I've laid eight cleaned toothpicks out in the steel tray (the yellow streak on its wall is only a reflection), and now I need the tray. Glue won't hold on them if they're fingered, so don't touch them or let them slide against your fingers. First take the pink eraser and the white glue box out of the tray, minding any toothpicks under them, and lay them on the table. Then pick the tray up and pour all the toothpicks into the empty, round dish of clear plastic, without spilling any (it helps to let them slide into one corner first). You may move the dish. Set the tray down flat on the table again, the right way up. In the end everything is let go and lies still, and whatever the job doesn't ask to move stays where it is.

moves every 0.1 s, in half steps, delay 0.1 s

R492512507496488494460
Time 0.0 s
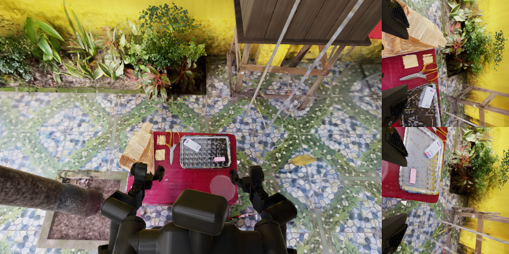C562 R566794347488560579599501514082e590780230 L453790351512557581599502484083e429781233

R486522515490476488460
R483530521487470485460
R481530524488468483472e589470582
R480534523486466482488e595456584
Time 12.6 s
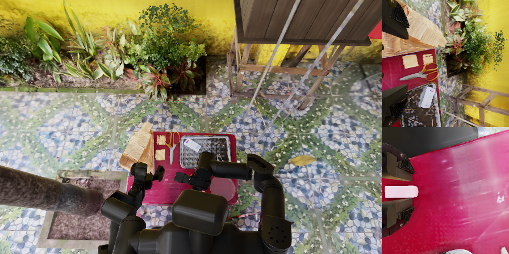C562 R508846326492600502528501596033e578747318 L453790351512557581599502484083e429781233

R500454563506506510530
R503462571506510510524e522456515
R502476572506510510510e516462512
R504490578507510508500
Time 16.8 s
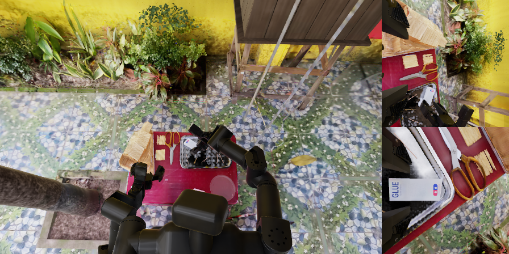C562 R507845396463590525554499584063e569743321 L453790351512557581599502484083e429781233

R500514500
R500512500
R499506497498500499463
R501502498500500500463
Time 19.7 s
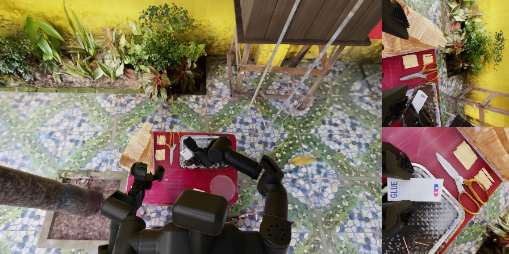C562 R501835370471590533572498569037e584752313 L453790351512557581599502484083e429781233

R476498430498516504490
R475498432501516503490
R476498430501518503490
R473500427498516504490
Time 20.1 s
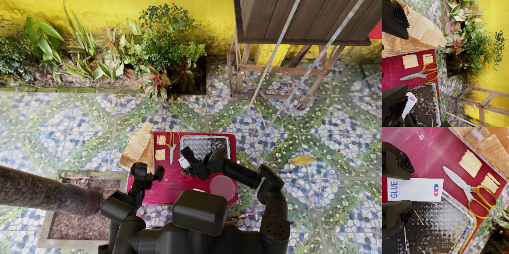C562 R497835357475590537581498559037e585761306 L453790351512557581599502484083e429781233

R475504428498516504490
R474506430498516504490e487548449
R475508437498514504490e486542455
R481520457498510504490
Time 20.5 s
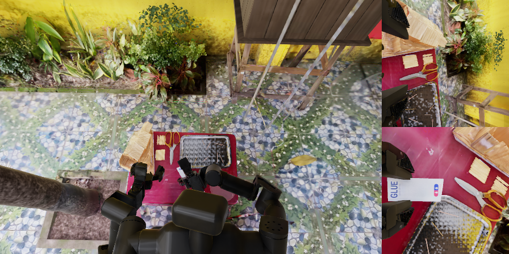C562 R494837343479590539587499549037e584769298 L453790351512557581599502484083e429781233

R487528476499506502490
R490530480
R495526488
R497522496
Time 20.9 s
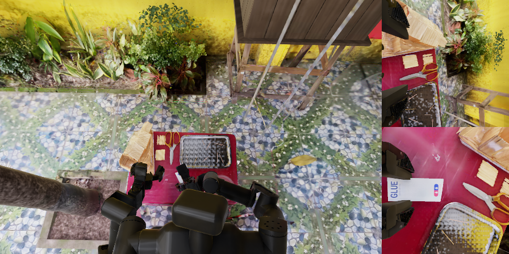C562 R492842338480590539589500546037e583773293 L453790351512557581599502484083e429781233

R499518502
R497514501
R496512500
R496512500
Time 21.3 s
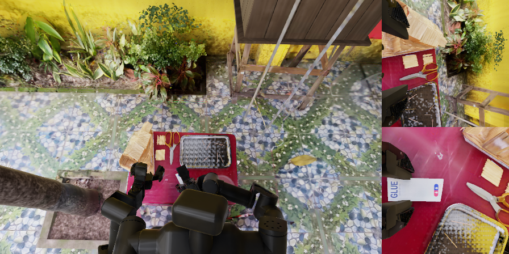C562 R492845338480590539589500546037e583774292 L453790351512557581599502484083e429781233

R497512501
R497512501
R496506503
R497504501500502500524
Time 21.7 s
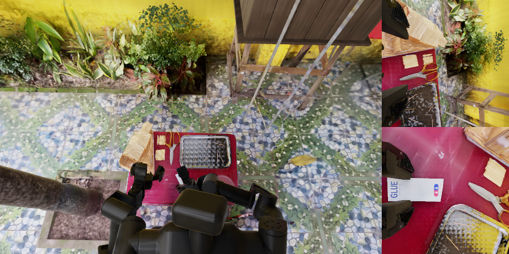C562 R492847338480590539589500546037e582774292 L453790351512557581599502484083e429781233

R498502499500502500524
R498502499500500500520
R496498503499500502509
R496498503
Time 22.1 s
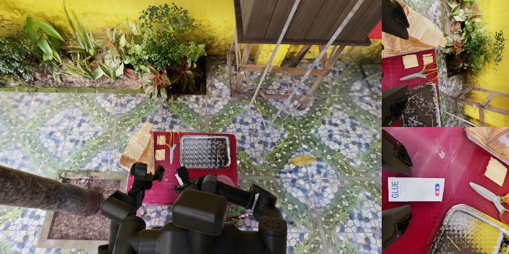C562 R492848337481590539589499545059e582774292 L453790351512557581599502484083e429781233

R498498504
hold
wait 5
R500472500 L513510502496492494460
R500444500 L526520502494484486460
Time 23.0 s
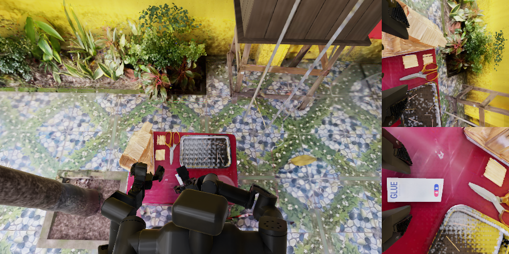C562 R492847337480590539589500545060e582774292 L453790351511557581599501485081e430781233

R517432502504498502522 L538522503494482481460
R536436500505496503522 L536522504495482484461e546510502
R545442495504496502518 L533522505494484486477e529504501
R552454494505494503509 L534524503494486486487
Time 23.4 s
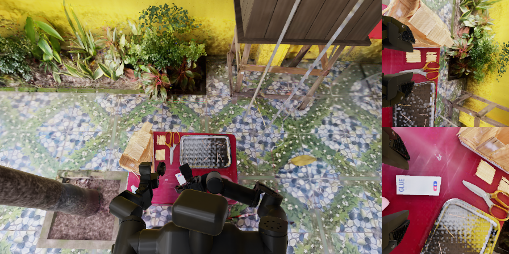C562 R496835337479589539589501546077e588772292 L458794352506560580600491499035e442784234

R563466493507492504500 L532522502495486484495
R572474489505492503500 L532520502495484484500
R543484490504494502500 L520516501495490491500e504500497
R542484492504496502500 L524516501495492491500e495498497
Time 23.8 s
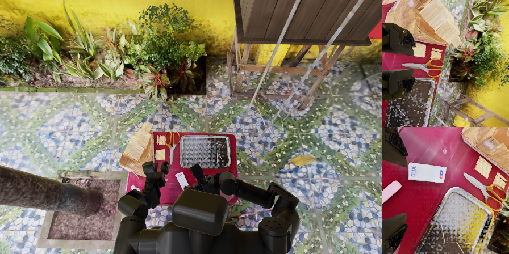C562 R508829336475588541586501550083e602766289 L464798352504562579598481510026e449785233

R555480487503494504500 L524522501493488488500
R576478490505494503500 L534524499493486483500
R546484493504494502500e544480468 L522514500496490489500e492498494
R545484491504494502500e541478467 L523518498495490491500e489498495
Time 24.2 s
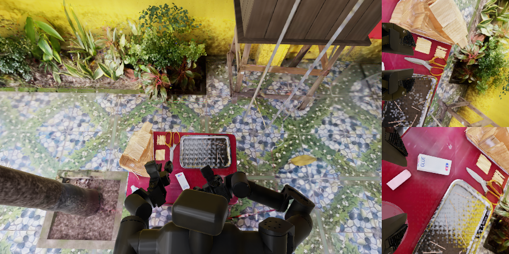C562 R518825334471586543584502554083e614760284 L468801353502564577595474519026e451785233

R555480487505494504500 L527522500494488490500
R575478488505494503500 L534524499492486485500
R543484490 L522514500496490489500e491500500
R546484493504496500500 L522516500495490491500e487500500
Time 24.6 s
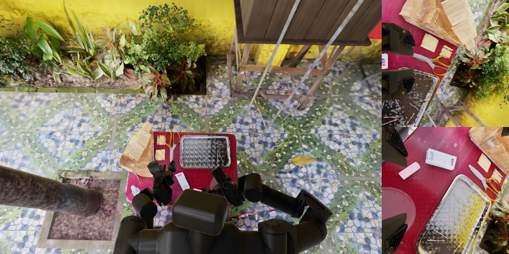C562 R529821332467584543582502557083e625752276 L472804353500567575590468528026e452785232

R556480490504494502500 L525522499494488490500
R574478490504494502500 L535524502494486486500
R545484491 L521514502496490489500
R546486489504496502500 L521514502495490491500e488502507
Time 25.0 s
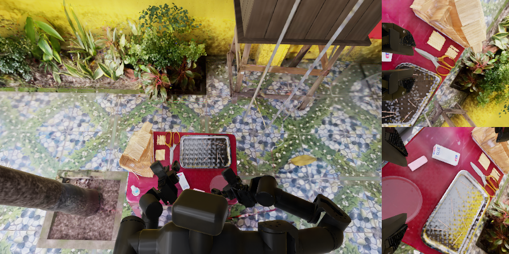C562 R540817331464582544580502560083e633739269 L477808353499569572585462537026e453785232

R555480487505492504500 L523518502495486488500e491502509
R575478488504494500500 L534522503494486486500
R547486490 L522514500495492491500
R546488489502496501500 L521512502497490492500e493502510
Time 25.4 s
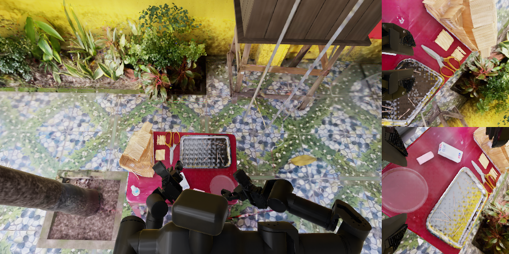C562 R551813329461580545577502563083e639723261 L481811354498572569578458546026e453785233

R555482487503492504500 L522516504496486489500e494504513
R576482486504494502500 L534522503494486486500
R546490487 L523512502495492491500
R549492486500496500500 L523512502495492491500e493504514
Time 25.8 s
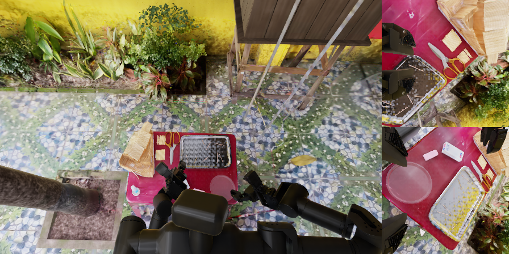C562 R561809328457578546574502567083e640706255 L485815354497574567570454554026e454785235

R559484484503494504500 L523516502495486488500e494504517
R580484486504496500500e482412482 L532520502495484487500
R551494487e487446494 L523512502497490492500
R549494486500496500500 L521514502495492491500e494504517
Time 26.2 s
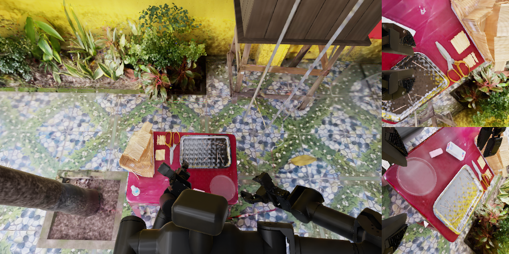C562 R572806326454576546572502570083e638693251 L489818355497577564561451562026e455786237

R557482488503492504500 L522516504495486488500e493506523
R580482488504494502500 L531520504495486487500
R553490492 L524512501498492490500
R554490491503498499500 L521512502495490491500e497504521
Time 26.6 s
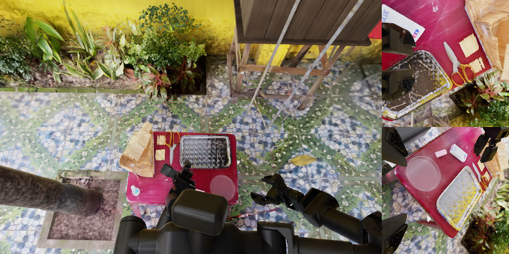C562 R582802324449573545568502573083e636685249 L494821355497579562551448568026e456787241

R560482487504494502500 L525518503495486488500e494506530
R580480488504496502500 L533520505495486487500
R553490492 L521512502497492492500
R553490492503498499500 L523512502495490491500e498502526
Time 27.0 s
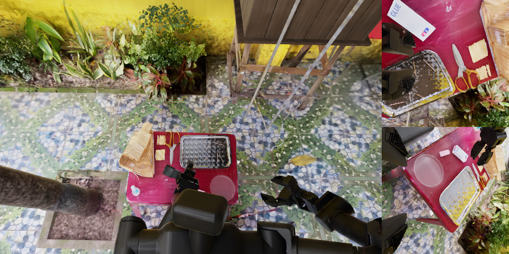C562 R593798322446571545566502575083e634682246 L498825355498581559541447575026e457787245

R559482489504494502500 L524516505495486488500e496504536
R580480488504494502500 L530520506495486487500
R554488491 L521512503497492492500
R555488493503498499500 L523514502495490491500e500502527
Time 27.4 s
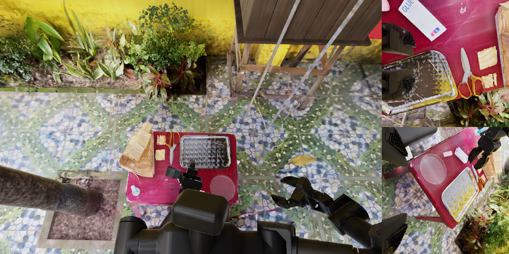C562 R604795321443569544562501578083e634681245 L502828356499583556530447580026e458788249

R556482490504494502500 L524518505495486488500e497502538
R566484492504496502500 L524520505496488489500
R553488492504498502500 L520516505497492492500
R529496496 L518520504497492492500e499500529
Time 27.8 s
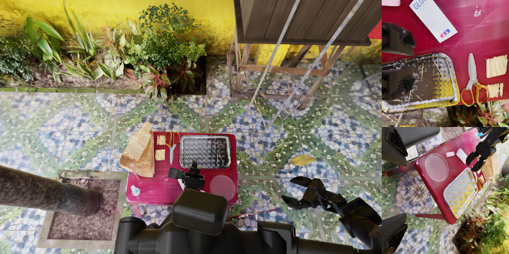C562 R614791319440567544559500581083e634682244 L506832356500585553519448583026e459788255

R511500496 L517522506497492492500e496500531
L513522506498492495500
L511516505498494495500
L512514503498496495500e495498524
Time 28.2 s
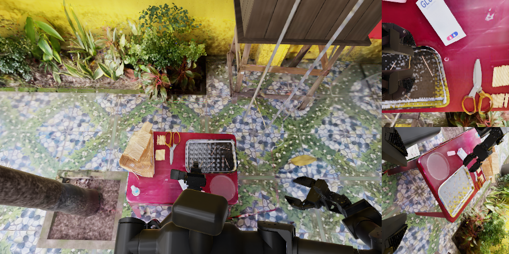C562 R616791319440566545559500581083e635683244 L509836357502586551511449585026e459787259

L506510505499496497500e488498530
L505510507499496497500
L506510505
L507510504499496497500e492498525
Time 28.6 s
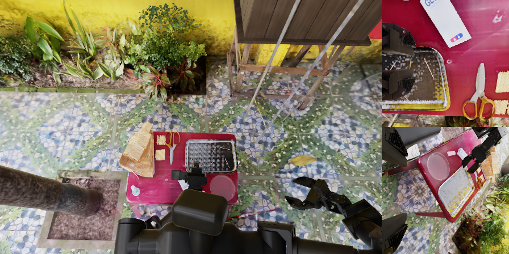C562 R616791319440566545559500580083e635683244 L510838358503586550507450586026e458787263

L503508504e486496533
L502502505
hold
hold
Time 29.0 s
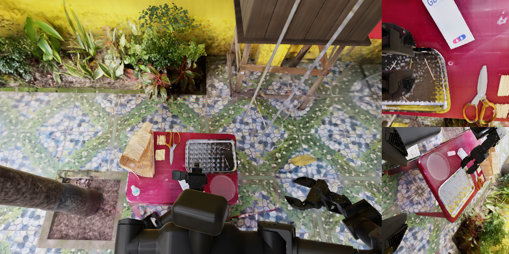C562 R616791319440567545559500580083e634683244 L511840358503587550505450586026e457787266

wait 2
L511500492
L522500482
L521500484
L520502483e496496522
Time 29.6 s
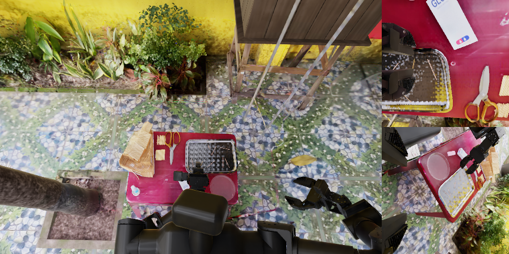C562 R616791319440567545559500580083e634683244 L513839357502586551505449586026e458787266

L516502486e492496530
L519498489
L516498490
L514498489498498499500
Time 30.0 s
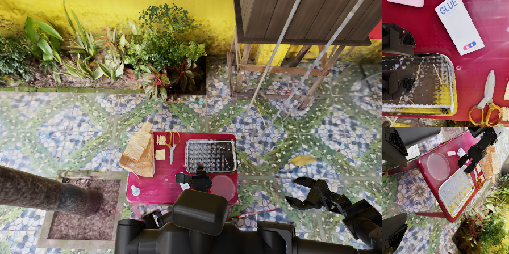C562 R616791319440567545559500580083e634683244 L516840354502586550505450586026e458786269

L514500489e498496521
L514500489e494494526
L512498495
L509498495
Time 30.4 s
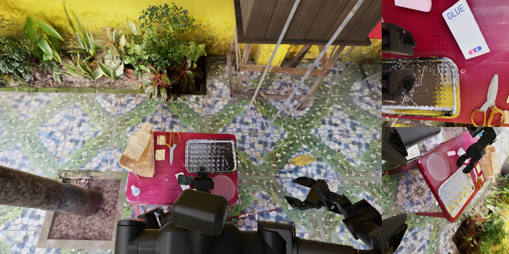C562 R616791319440567545559500580083e634683244 L519840352502587550504450587026e458786272

L506500496
Le496498509
Le494498508
hold
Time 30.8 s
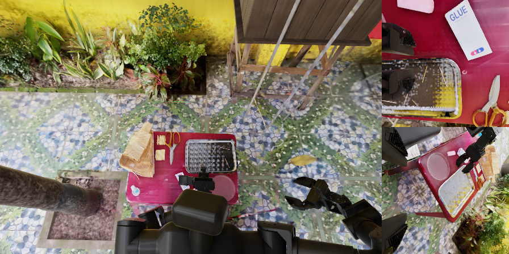C562 R616791319440567545559500580083e634683244 L520840352502587550504450587026e459785273

hold
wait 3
L502506501
L503510504500498500500
L505510504
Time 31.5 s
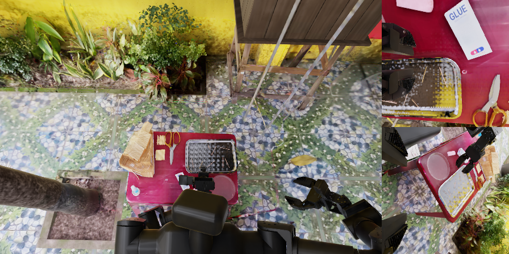C562 R616791319440567545559500580083e634683244 L519840352502587550504450587026e459785273

L505510504501496498500
L505512504e505494516
L504510502500496500500e506494521
L503506508
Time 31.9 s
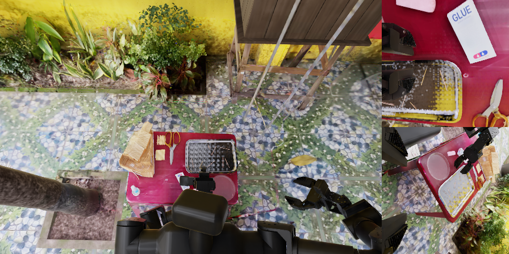C562 R616791319440567545559500580083e634683244 L520843353501587549502451587026e460785274

L505508509500496500500
L506506505
L505506507
L502506510
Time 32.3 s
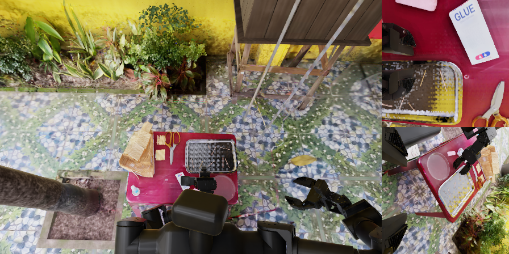C562 R616791319440567545559500580083e634683244 L521845353500587549500451587026e462784275

L502506510
L502506510
L500500500
L500500500
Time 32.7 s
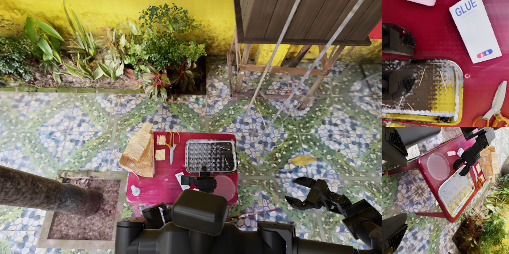C562 R616791319440567545559500580083e634683244 L521846355500587550500450587026e462784277

hold
hold
hold
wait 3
L501504503500500500474
